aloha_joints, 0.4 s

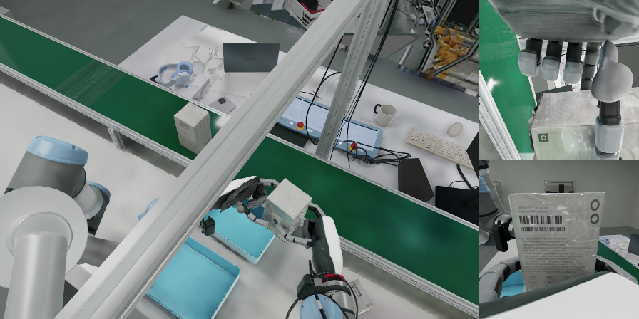R joints 22 -51 133 -246 -50 -26, 459 4 390, 10 99 2, 100 -10 -1, 83, tips -28 67 215, -29 172 215, -33 93 138, -54 91 136, -77 93 132. L joints -18 -117 -141 50 52 29, 462 73 371, 3 -100 0, 100 3 0, 98, tips 5 69 206, 4 189 204, 21 107 130, 41 110 127, 63 116 119. Camera 19 -113 1278, 48 33 -82, 56 -83 0
[-0.307, -2.036, -2.453, 0.877, 0.902, 0.508, 0.93, 0.005, 0.069, 0.206, 0.004, 0.189, 0.204, 0.021, 0.107, 0.130, 0.041, 0.110, 0.127, 0.063, 0.116, 0.119, 0.383, -0.897, 2.313, -4.292, -0.875, -0.462, 0.79, -0.028, 0.067, 0.215, -0.029, 0.172, 0.215, -0.033, 0.093, 0.138, -0.054, 0.091, 0.136, -0.077, 0.093, 0.132]

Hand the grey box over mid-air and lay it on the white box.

[-0.333, -1.964, -2.484, 0.842, 0.924, 0.494, 1.00, 0.005, 0.069, 0.206, 0.004, 0.188, 0.204, 0.021, 0.107, 0.130, 0.041, 0.110, 0.127, 0.063, 0.116, 0.119, 0.383, -0.897, 2.313, -4.292, -0.875, -0.462, 0.35, -0.028, 0.067, 0.215, -0.028, 0.172, 0.215, -0.033, 0.093, 0.138, -0.054, 0.091, 0.136, -0.077, 0.093, 0.132]
